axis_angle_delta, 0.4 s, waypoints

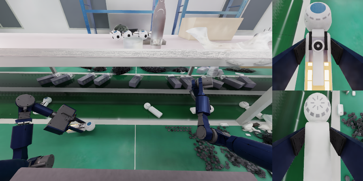R 611 -524 79, 6 -57 -82, -99 -11 0, 50. L 446 354 67, 5 -62 -78, -100 -8 0, 49. Base. Camera 114 0 636, 79 1 -61, 1 -100 1

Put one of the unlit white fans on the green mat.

right position: 0.0 0.0 0.0; rotation: -0.37 -0.03 0.93 0.9; gripper: 0.7
left position: -5.3 3.7 -1.1; rotation: 0.99 0.12 -0.06 3.1; gripper: 0.6
base: 0.0 0.0 0.2
